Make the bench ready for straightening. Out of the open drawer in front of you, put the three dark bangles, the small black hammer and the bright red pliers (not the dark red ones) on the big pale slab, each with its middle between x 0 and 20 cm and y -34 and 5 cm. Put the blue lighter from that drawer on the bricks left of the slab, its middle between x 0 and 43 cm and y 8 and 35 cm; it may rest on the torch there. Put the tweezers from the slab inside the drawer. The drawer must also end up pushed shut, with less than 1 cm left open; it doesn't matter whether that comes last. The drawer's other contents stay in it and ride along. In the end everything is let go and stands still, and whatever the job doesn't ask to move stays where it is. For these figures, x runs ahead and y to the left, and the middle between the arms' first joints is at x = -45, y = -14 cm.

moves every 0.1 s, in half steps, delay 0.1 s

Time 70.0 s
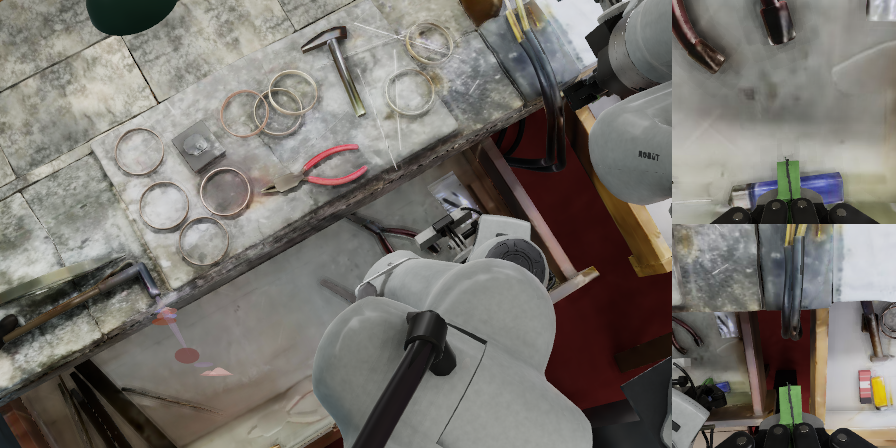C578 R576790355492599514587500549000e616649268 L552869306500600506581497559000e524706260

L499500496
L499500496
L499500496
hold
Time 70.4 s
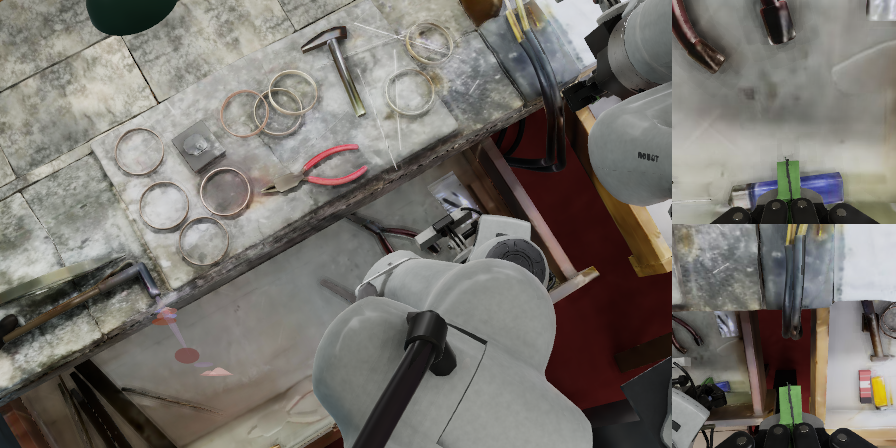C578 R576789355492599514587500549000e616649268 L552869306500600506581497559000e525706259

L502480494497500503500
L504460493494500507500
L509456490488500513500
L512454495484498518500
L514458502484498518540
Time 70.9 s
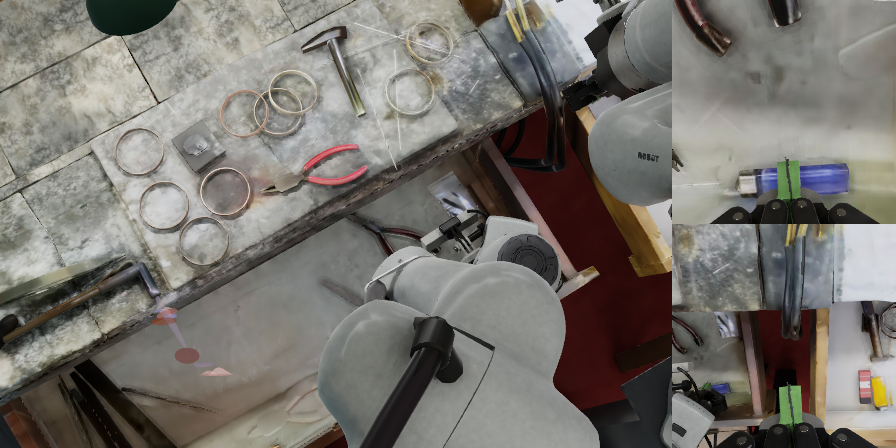C578 R576789355492599515587500549000e616649268 L552868303495600500582504558000e526704258

L514466510489496517540
L508474515492494514540
L501482517497494512540
L496486522500492506540
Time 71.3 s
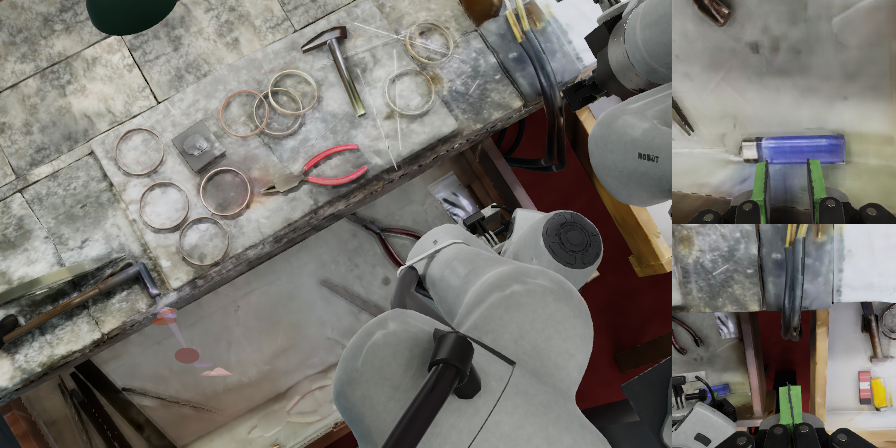C578 R576789355492599515587500549000e616649268 L555864300486599491582517555035e528702256

L493490525503492503540
L491492524506492502533
L491492524506492502520
L493492525506492502507
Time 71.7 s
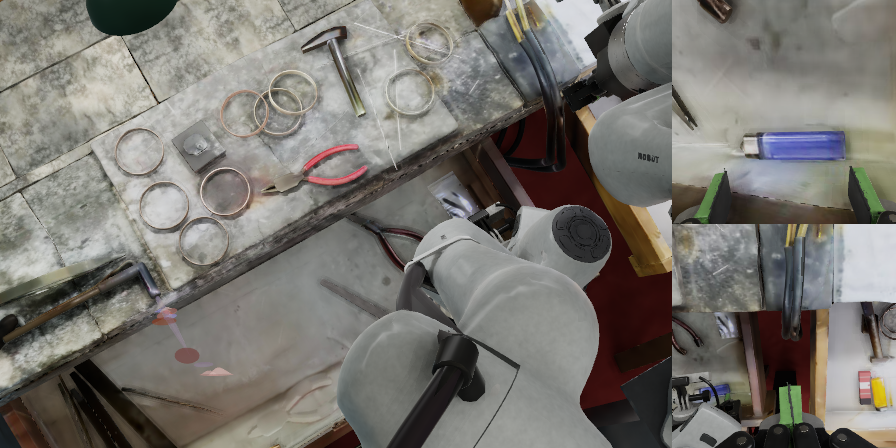C578 R576789355492599515587500549000e616649268 L555863300485598489581519555084e529702255

L494492521506494502500
L497494516
L500496508
hold
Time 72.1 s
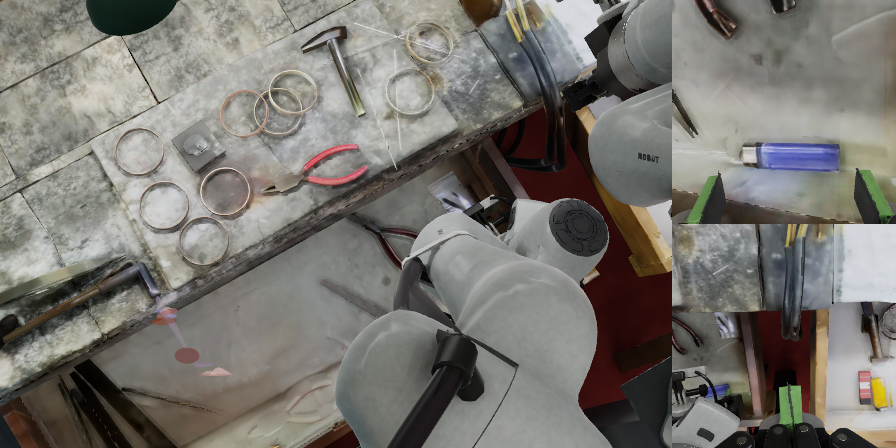C578 R576789355492599515587500549000e616649268 L554863303484598491579518558087e529702255

hold
hold
hold
hold
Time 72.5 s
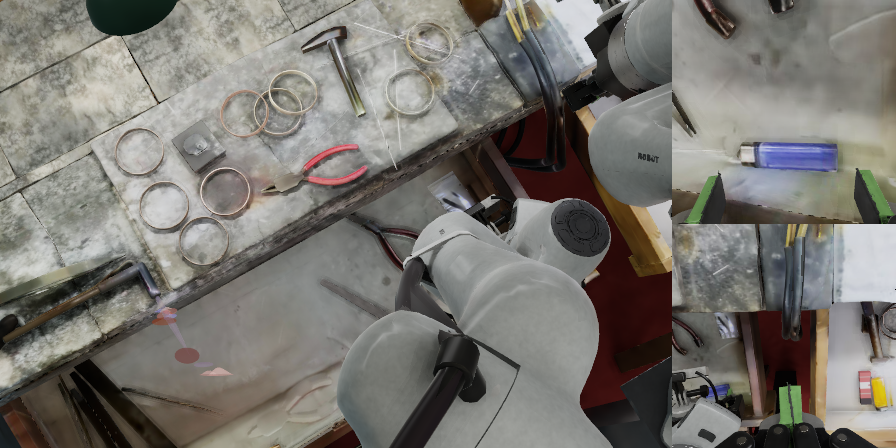C578 R576789355492599515587500549000e616649268 L555863303484598491579518559087e529702255

hold
hold
hold
hold
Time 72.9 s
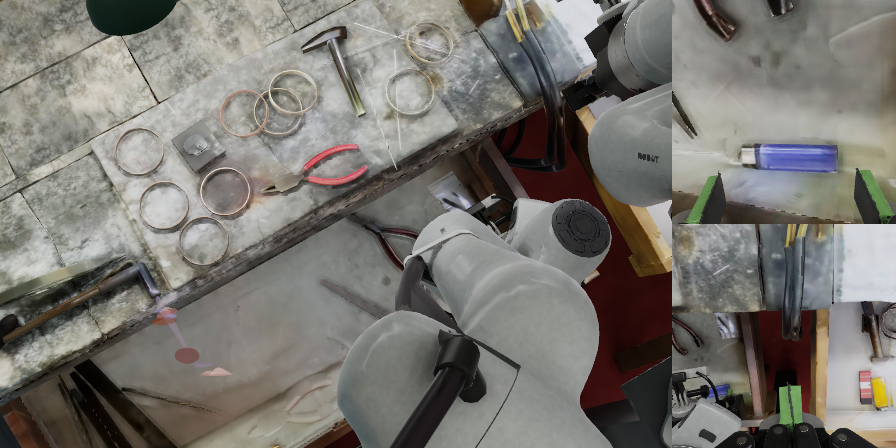C578 R576789355491599515587500549000e616649268 L555863303484598491579518558087e529702255

hold
L502514499500504500500
L504524499500508500500
L506534500500510500500
L506536500498508499500
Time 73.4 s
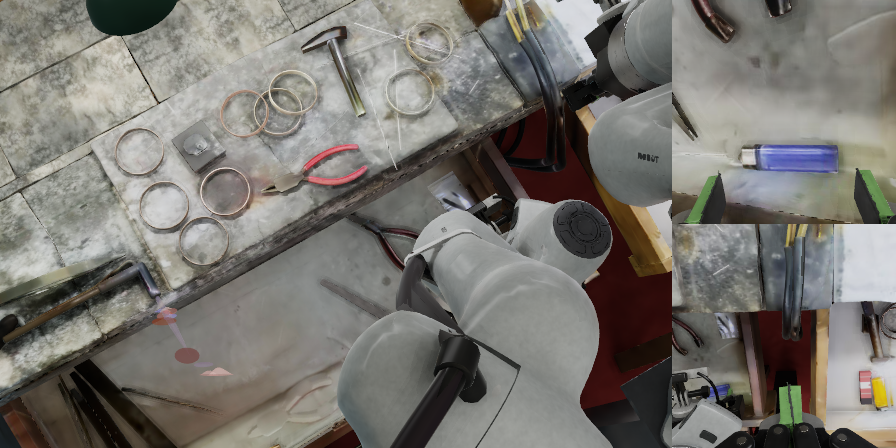C578 R576789355491599515587500549000e616649268 L554863303483598492580518557087e529702255

L506540500498508499500
L507542504499506498500
L509542505499506498500
L509542505501506498500
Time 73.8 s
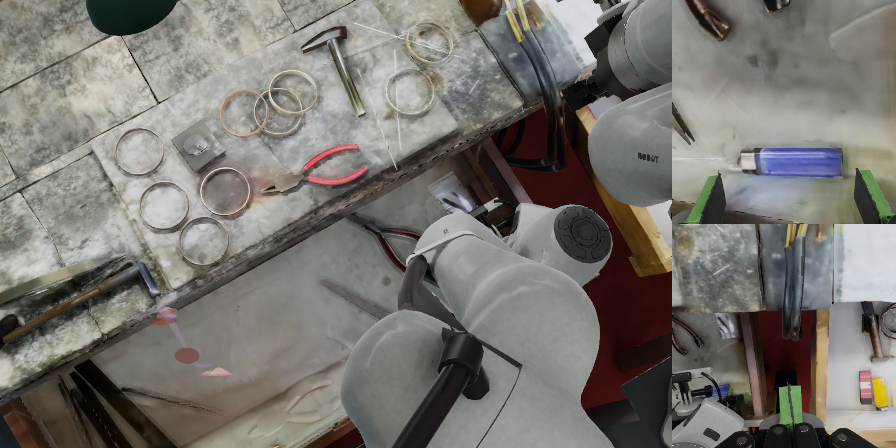C578 R576789355491599515587500549000e616649268 L554866302482598492581519555087e530704256

L509540505501506498500
L507538504
L507532506
L507528506
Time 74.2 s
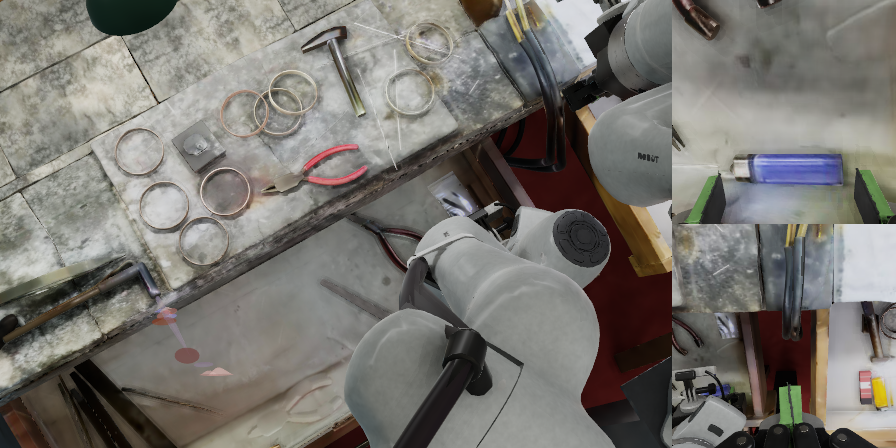C578 R576789355491599515587500549000e616649268 L555868302483598492581519555087e530706256

L504522507
L504520507
L505520506
L505520506
L503518505
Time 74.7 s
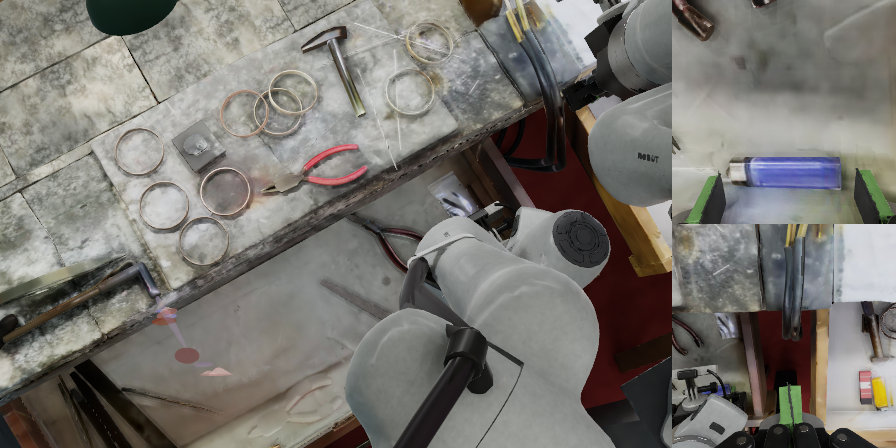C578 R576789355491599515587500549000e616649268 L555869302483598492582519555087e530708256

L503514505
L501508502
hold
hold
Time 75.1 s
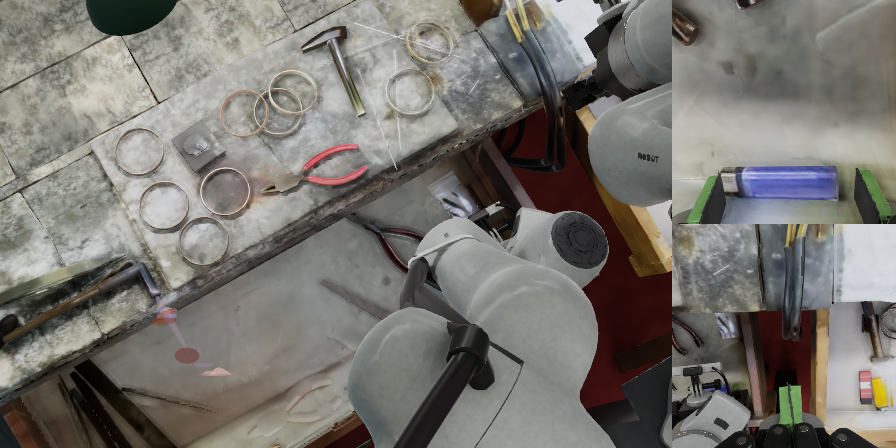C578 R576789355491599515587500549000e616649268 L555872303483598493583518553087e531710257

L500496500
L499496498
L499496498
L499496498
L499496498
L499496498
L499496498
L499496496
L494496492
L488496490
L483496487
L480496482
L482494482
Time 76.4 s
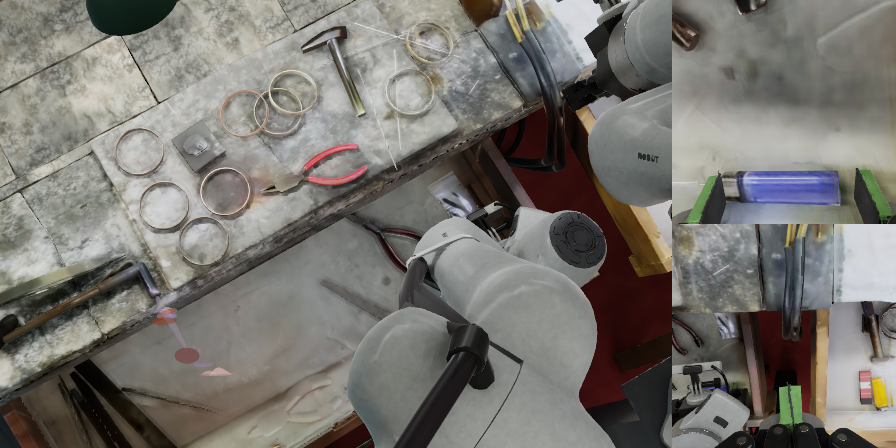C578 R576789355491599515587500549000e616649268 L554872303483598493583518553087e531710257

L481494480
L477494479
L479494479
L477494479
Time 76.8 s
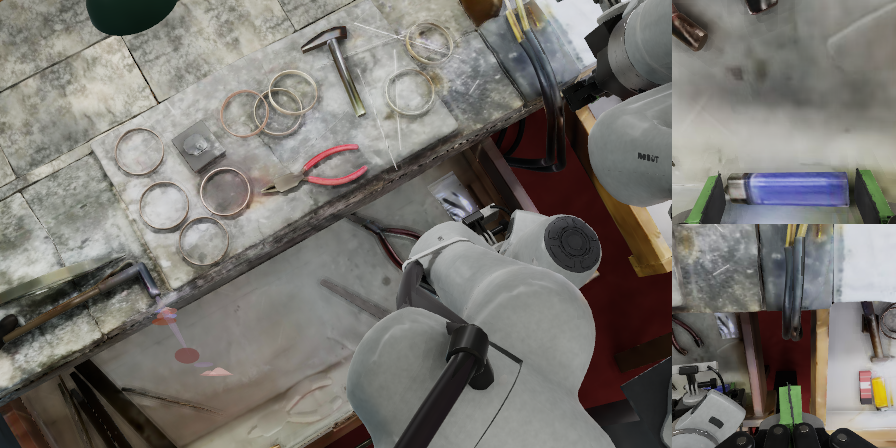C578 R576789355491599515587500549000e616649268 L553872303483598493583518553087e531710257

L477494479
L479494479
L482494482
L486494483
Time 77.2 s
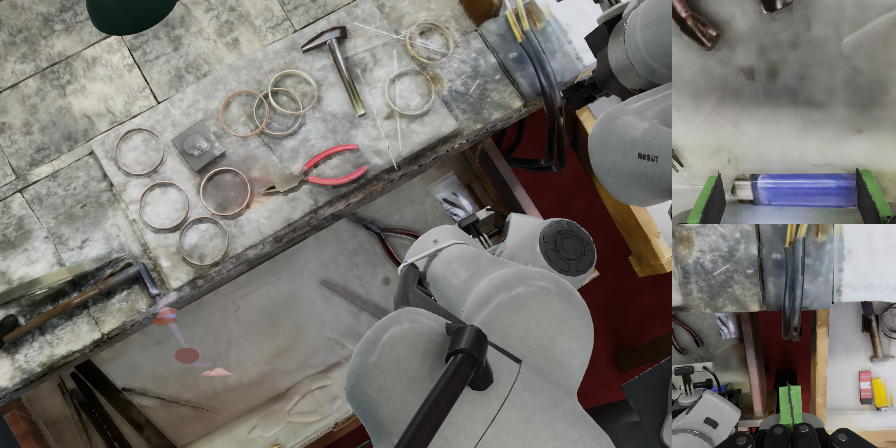C578 R576789355491599515587500549000e616649268 L552872302483598493583518553087e530709257

L488494486
L488494486
L488494486
L489494486
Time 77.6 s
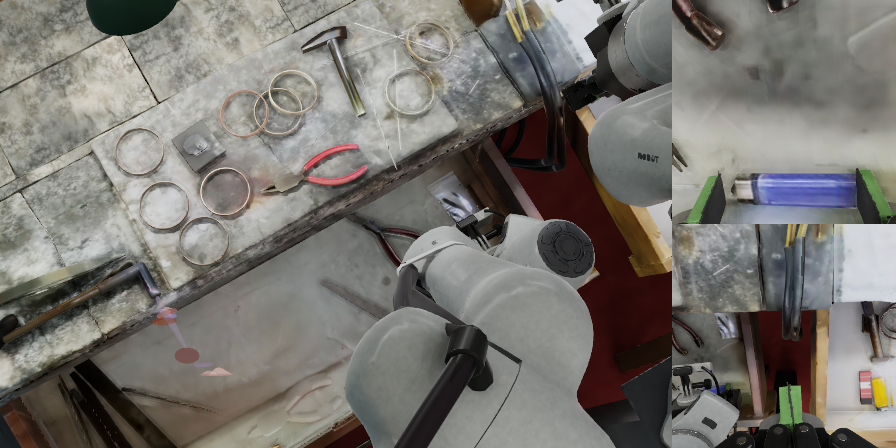C578 R576789355491599515587500549000e616649268 L551872301483598493583518553087e530709257

L494494492
L499494498
L504494501
L508496502
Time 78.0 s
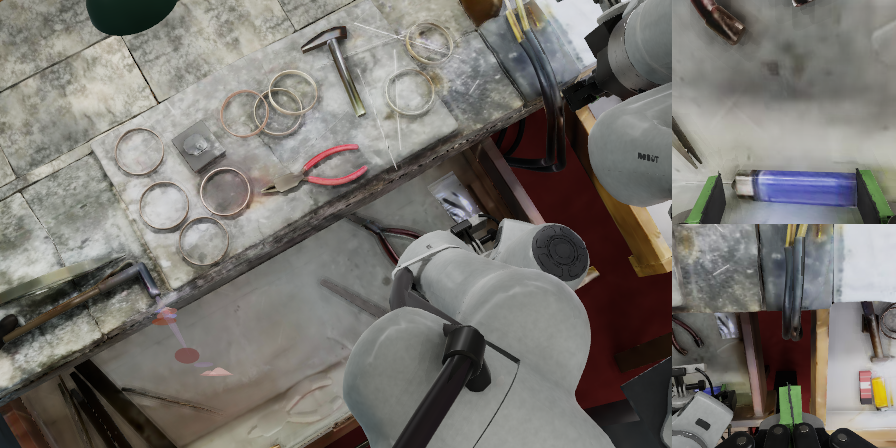C578 R576789355491599515587500549000e616649268 L549872299482598492583519553087e530708257

L508498502
L506500500
L504502499
L504502499
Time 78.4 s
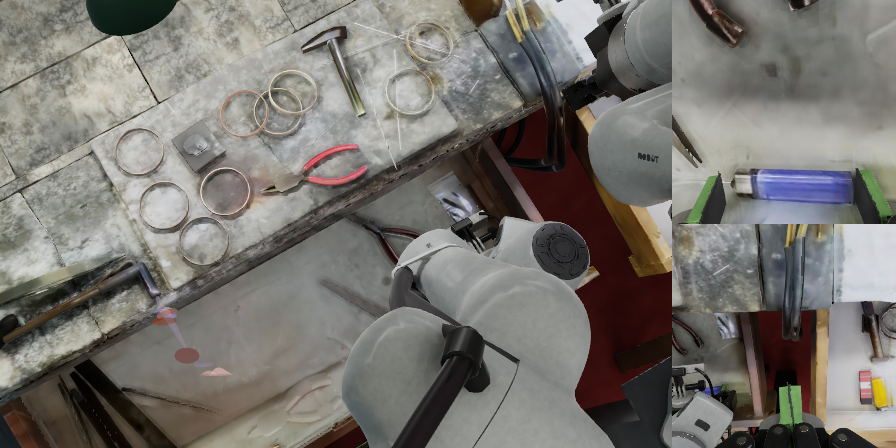C578 R576789355491599515587500549000e616649268 L550871300483598493583518553087e530707257

L504502499
hold
hold
hold
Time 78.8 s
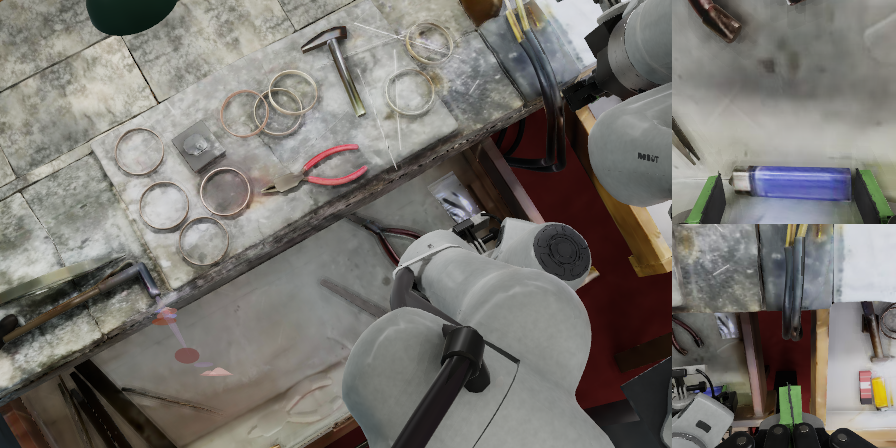C578 R576789355491599515587500549000e616649268 L550871300483598492583518553087e529707257

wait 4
L498504499501500496500
L495506496502500492500
L492508493503500488500
L487510488504500487500
L486510485505500483500
L488510486506500481500
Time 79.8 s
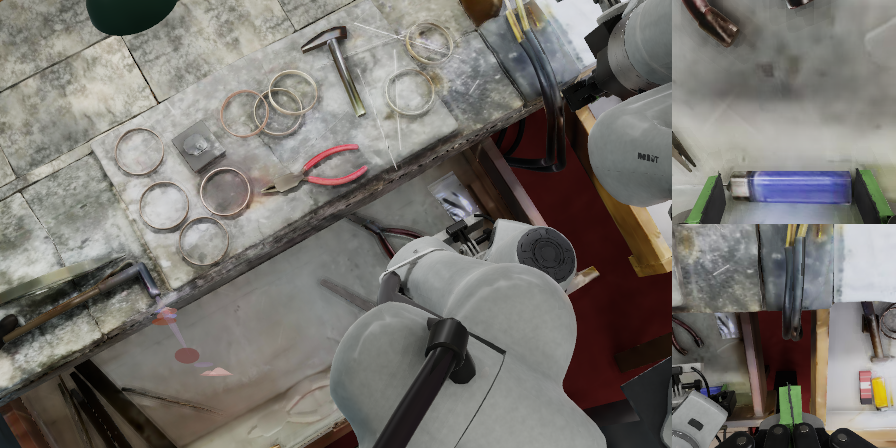C578 R576789355491599515587500549000e616649268 L550872300489599495583512554087e527707259

L489508486505500483500
L491508487505500485500
L495506488503500490500
L497506489
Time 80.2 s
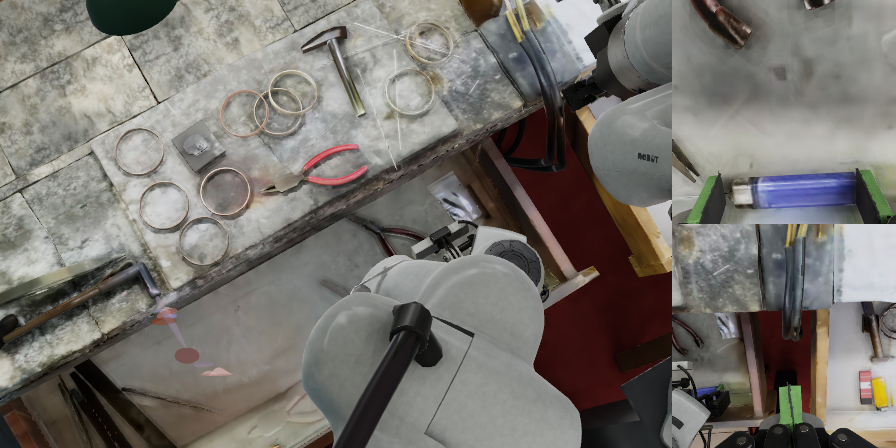C578 R576789355491599515587500549000e616649268 L549873299498600498584503554087e522707261

L500506492
L500506492
L500506492
L500506494
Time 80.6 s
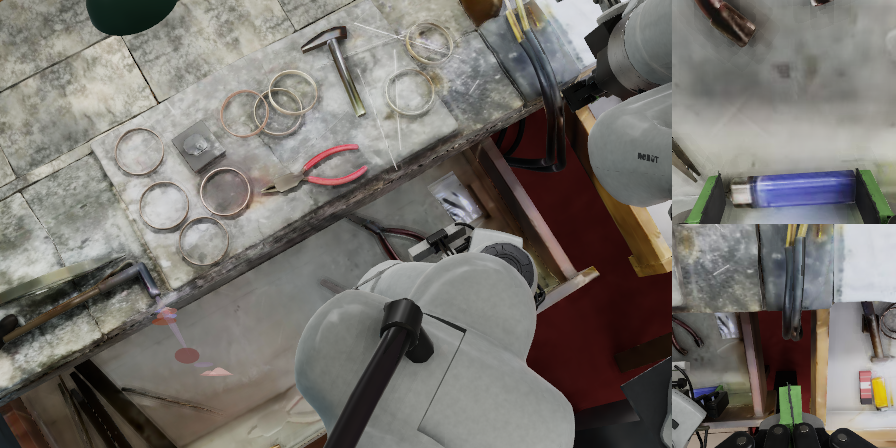C578 R576789355491599515587500549000e616649268 L549873299499600498584502555087e521707262

L497506495
L499504496
L499504498
L498504499
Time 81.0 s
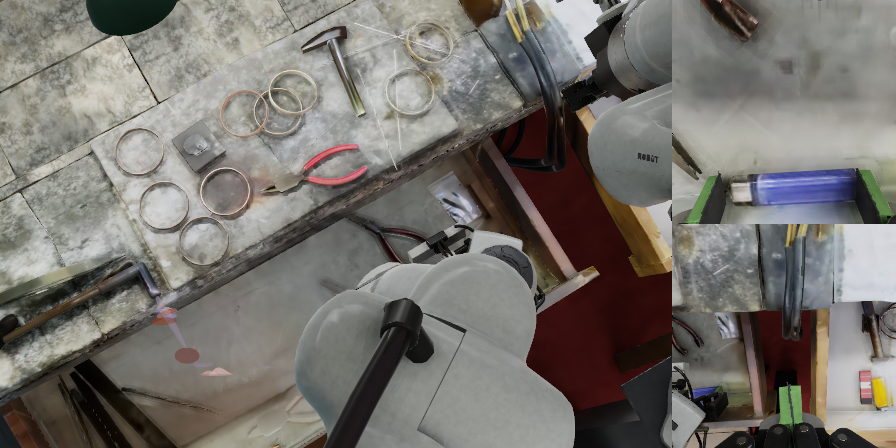C578 R576789355491599515587500549000e616649268 L549873298500600498584502555087e521707262

hold
hold
hold
hold
hold
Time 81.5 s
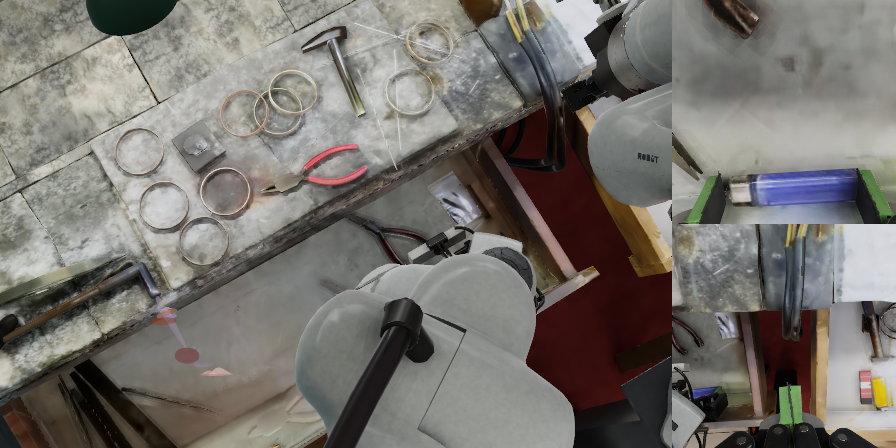C578 R576789355491599515587500549000e616649268 L548873297500600498584502554087e521708262

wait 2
L499502504
L499504504
L499506504
L499506504
L499506504
L501506504
L501504504500500500460
L501502504500500500460
L501502504500500500460
L501500504500500500460
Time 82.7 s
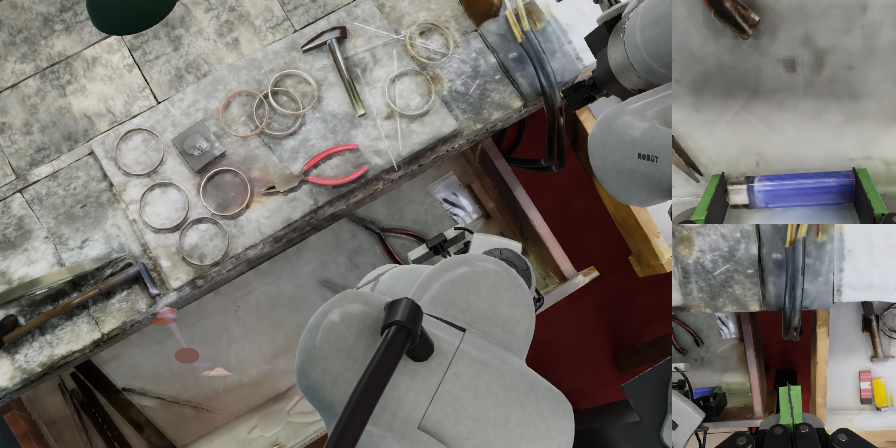C578 R576789355491599515587500549000e616649268 L548874297500600498584502554084e521708262

L501500504500500500460
L501500502499500502460
hold
hold
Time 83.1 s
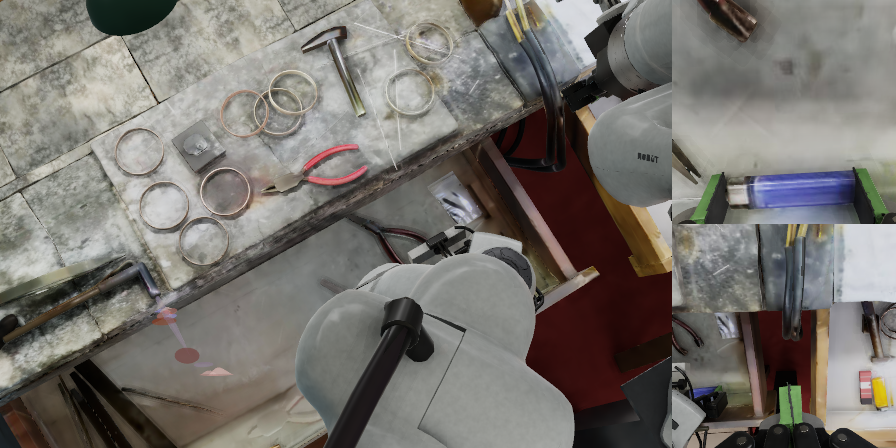C578 R576789355491599515587500549000e616649268 L548874298500600498584501554084e521708262

hold
hold
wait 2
R485518494 L494472500
R471536485 L487442500
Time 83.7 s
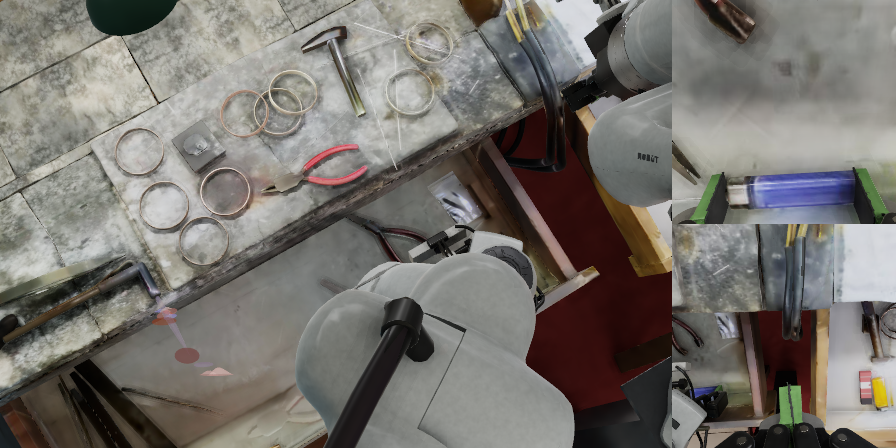C578 R576790355491599515587500549000e616649269 L548874298499600498584502554084e521708262

R468542482 L485432500
R466548480 L463418497
R467550478 L439410488
R466548480 L418406482
